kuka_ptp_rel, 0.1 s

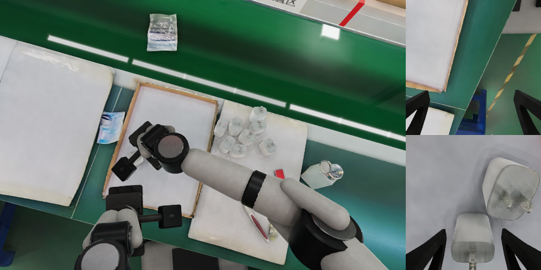R joints -49 -9 -69 -58 -35 17 -75, 472 122 56, 0 -1 -100, 77 64 -1, 59. L joints -53 73 -75 -141 -7 57 -57, 302 179 148, 0 0 -100, -100 1 0, 89. Camera 304 88 796, 26 -13 -96, -10 -99 11

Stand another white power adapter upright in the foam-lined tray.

R: PTP_REL {A1 -0.14, A2 0.12, A3 0.00, A4 -0.28, A5 0.06, A6 0.10, A7 -0.17}
R: GRIP(60.0)
